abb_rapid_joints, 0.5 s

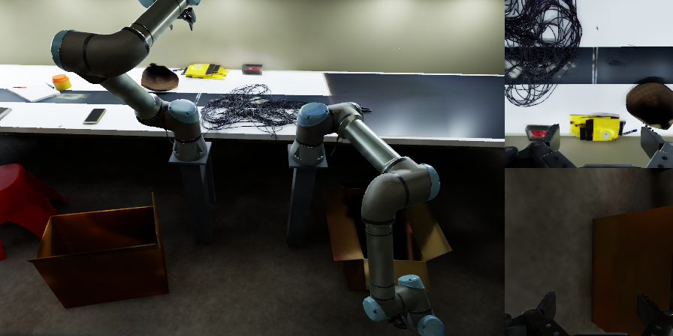R joints -69 2 60 -115 -77 -72, -422 -637 163, 63 -1 -77, 77 0 63, 87. L joints 73 -128 112 -105 -83 -14, 372 322 1044, 50 -1 -87, 0 100 -1, 87. Camera -1049 -74 1419, 77 4 -64, 5 -100 0
T_ROB_R: MoveAbsJ [-68.6,1.7,60.2,-115.4,-76.6,-72.2], vmax, fine, tool0;
T_ROB_R: g_MoveTo 87.0;
T_ROB_L: MoveAbsJ [73.4,-127.6,112.3,-104.6,-82.7,-13.9], vmax, fine, tool0;
T_ROB_L: g_MoveTo 87.4;

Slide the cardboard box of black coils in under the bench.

T_ROB_R: MoveAbsJ [-67.9,1.1,62.4,-116.6,-76.2,-71.8], vmax, fine, tool0;
T_ROB_R: g_MoveTo 87.6;
